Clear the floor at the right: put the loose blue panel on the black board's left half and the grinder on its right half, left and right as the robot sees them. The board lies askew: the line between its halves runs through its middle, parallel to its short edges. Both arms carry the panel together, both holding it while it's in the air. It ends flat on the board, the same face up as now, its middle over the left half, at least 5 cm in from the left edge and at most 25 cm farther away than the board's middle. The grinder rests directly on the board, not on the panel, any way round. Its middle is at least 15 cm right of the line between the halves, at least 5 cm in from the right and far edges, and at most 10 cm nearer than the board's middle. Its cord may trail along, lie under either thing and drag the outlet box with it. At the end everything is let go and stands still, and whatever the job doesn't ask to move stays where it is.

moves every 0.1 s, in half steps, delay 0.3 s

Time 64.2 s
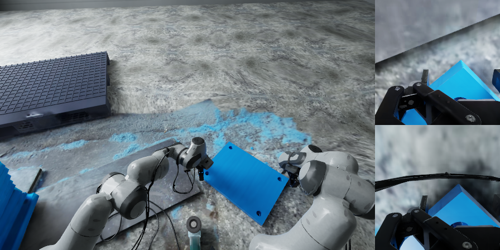C547 R654785381493600500503500400080e615641306 L518785393507600494497506600079e434674319

R500498498500500500492 L502502502500500500491
hold
hold
hold
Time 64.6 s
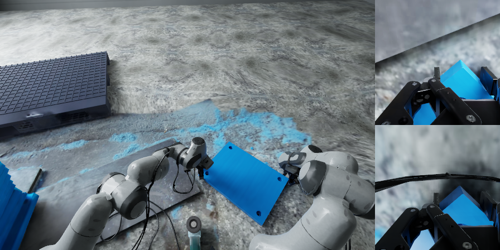C547 R654784382493600500503500400058e615641306 L518785394507600494497507600058e434675319

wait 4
R490500499 L510500499
R482500501498500502500 L516498497500500496500
R482500501 L516498497
R478502500 L523498494
R472502502498500506500 L529496492500500494500
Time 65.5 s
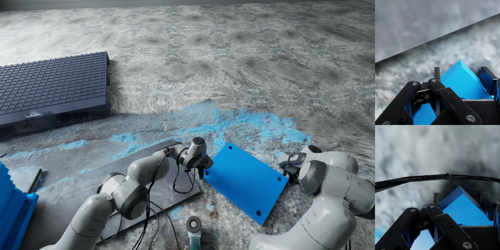C547 R654784382494600500503501400058e615641306 L518785394506600493497507600058e434675319

R470502502 L529496492500500494500
R466502501498500506500 L535496491501500492500
R460502503498500506500 L539496489501500492500
R460504503498500506492 L541496489501500492492
R458504503498500506492 L541494489501500490492
R458504503498500506460 L541494489501500490460
R458504503498500506460 L541496489501500490460
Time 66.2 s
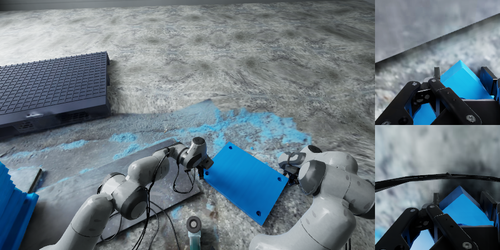C547 R654784381494600500503500400059e614640307 L518785394506600493498507600058e434675319

R458504503498500506460 L541496489501500490460
R458504503498500506490 L541496489501500490490
R458504503498500506490 L541494489501500490490
R458504503498500506490 L541494489501500490490
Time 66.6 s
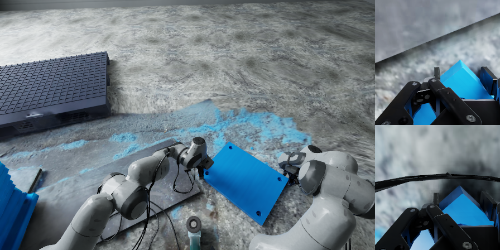C547 R654784381494600500503500400058e614640306 L518785394506600493498507600058e434675319

R458504503498500506490 L541496489501500490490
R458504503498500506490 L541496489501500490490
R458504503498500506490 L541494489501500490490
R458504503498500506490 L541494489501500490490
R458502503498500506490 L543490491501500490490
R458502505498500506490 L545482491501500490490
R458498505498500506490 L545478491501500490490
R460492505498500506490 L545474491503500490490
R459488507500500506490 L545468493503500490490
R459482507500500506490 L547462493503498490490
R461474511500498506490 L547454491501498488490
R461468513500498506490 L547450489501498488490
R459462511500498506490 L545446489501500490490
R459460509500500506490 L545442489501500490490
R459452509500500506490 L545436489501500490490
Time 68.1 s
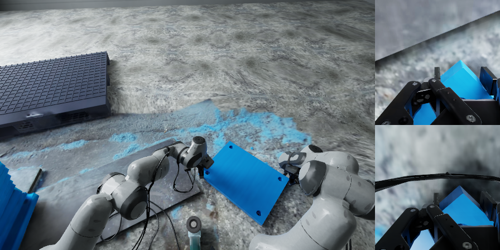C547 R654781381494600500503500400058e613638305 L518781394506600494497506600057e434673318

R459448511500498506490 L545432487501500490490
R455444511499498508490 L541428487499500488490
R453444509499500508490 L539428487499500488490
R447446506500500506490 L533430488499500488490
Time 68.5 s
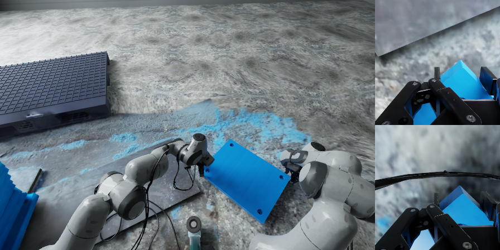C547 R654773381494600500502500400058e610635301 L518773394506600495498506600057e433669317

R443448506 L529432486501500490490
R434454503500500506490 L519438485499500490490
R430458503500502506490 L515442485499500488490
R422464500500502506490 L509450489499502488490
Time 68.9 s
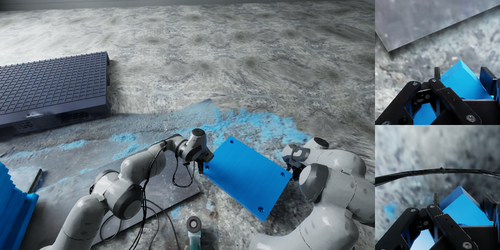C547 R652765380494600500502500400058e607631298 L516765395506600495498506600057e431664316

R420468500500502506490 L507456486501502488490
R414474498500502506490 L501462486501502490490
R410480497502502506490 L497468486501502488490
R400484495502504504490 L489472489501504488490
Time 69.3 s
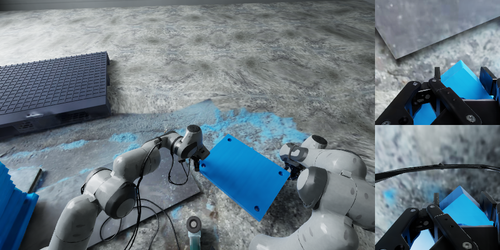C547 R644760378494600500500500400058e601627293 L508759395506600494500506600057e426657315

R398486494 L485474487501504488490
R396486494502504504490 L483472485499504490490
R398488494502504504490 L485472485501504490490
R402488497502504504490 L487474487501504490490
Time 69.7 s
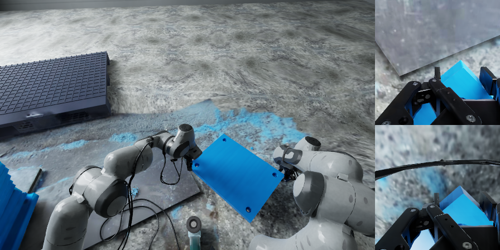C547 R632758374493600500498500400058e595623288 L496758395505600494503506600057e420650313

R408486499502504502490 L491478485501502488490
R427486505 L511476487499502490490
R437486507 L519476487501502490490
R441488510502502504490 L523476488501502490490
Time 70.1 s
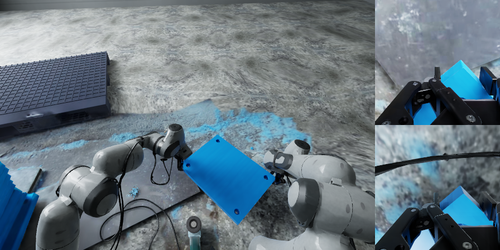C547 R618758370493600500495500400058e589621284 L483758395505600494505506600057e415645311

R437488509 L519476485501502490490
R443486512 L525476488501502490490
R453486513 L533476488501502490490
R455488513502502502490 L537478487501502492490
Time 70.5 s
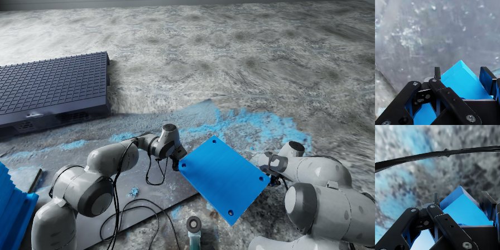C547 R612758368493600500494499400057e586620281 L478758395505600493507506600057e412642311

R451488512 L533478488501502492490
R451486514 L531476488501500492490
R457486517 L537476487501500490490
R457486517 L537476487501500490490
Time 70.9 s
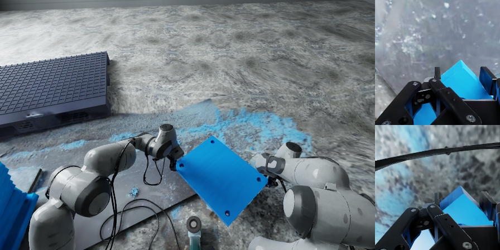C547 R609758367493600500493499400057e585619280 L475758395505600493508506600057e410641310

R457486515 L537478489501500490490
R459486517 L539476489501500492490
R463486517 L543476487501500492490
R467488518 L547478487501500492490
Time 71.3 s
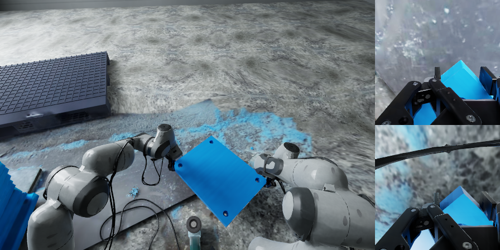C547 R607758367493600500493499400057e584619279 L473758395506600493508506600057e409640310

R467488518 L547478487501500492490
R467488518 L547478487501500492490
R467488518 L547478487501500492490
R467488518 L547478487501500492490
R466488520 L547478487501500492490
R464486519 L543476489501500492490
R461486517 L541476489501500492490
R453486515504502504490 L533476488501502492490
R447486512 L527478488501502492490
R439486512 L521478488501502492490
R437486513 L519480485501502492490
